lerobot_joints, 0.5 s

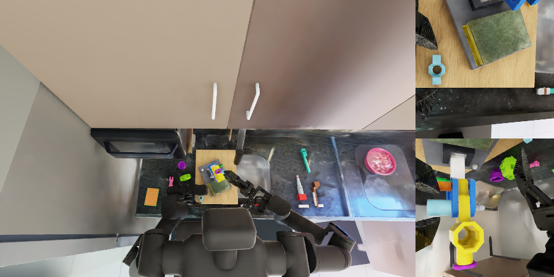R joints 1 -59 48 -120 52 2 -13, 370 -48 166, 63 76 -15, 14 7 99, 36. L joints 12 24 -25 -132 -58 41 -91, 259 91 53, 2 -41 -91, -100 -5 0, 58. Camera 77 58 1347, 39 -1 -92, 0 -100 1
{"right_j1.pos": 0.6, "right_j2.pos": -58.6, "right_j3.pos": 47.5, "right_j4.pos": -119.7, "right_j5.pos": 52.4, "right_j6.pos": 2.2, "right_j7.pos": -12.8, "right_grip.pos": 38, "left_j1.pos": 12.3, "left_j2.pos": 23.8, "left_j3.pos": -24.9, "left_j4.pos": -132.3, "left_j5.pos": -58.2, "left_j6.pos": 40.8, "left_j7.pos": -90.6, "left_grip.pos": 61}

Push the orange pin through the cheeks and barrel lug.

{"right_j1.pos": 0.0, "right_j2.pos": -57.6, "right_j3.pos": 47.7, "right_j4.pos": -119.4, "right_j5.pos": 52.6, "right_j6.pos": 2.1, "right_j7.pos": -12.4, "right_grip.pos": 0, "left_j1.pos": 11.6, "left_j2.pos": 24.6, "left_j3.pos": -26.7, "left_j4.pos": -130.5, "left_j5.pos": -56.8, "left_j6.pos": 41.4, "left_j7.pos": -87.9, "left_grip.pos": 19}
